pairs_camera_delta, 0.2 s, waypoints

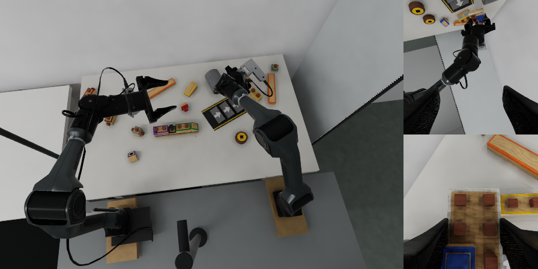R 170 -229 982, 33 -12 94, 61 79 -12, 63. L -106 -121 695, 87 -25 42, -32 -94 9, 81. Camera 908, -2 -37 -93

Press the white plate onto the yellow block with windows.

R: position x=+16 y=-1 z=-4 rotation rx=+0.0 ry=+5.7 rz=-2.0 grip=-41 | L: position x=+1 y=+0 z=+0 rotation rx=+0.2 ry=-0.2 rz=+0.3 grip=+1
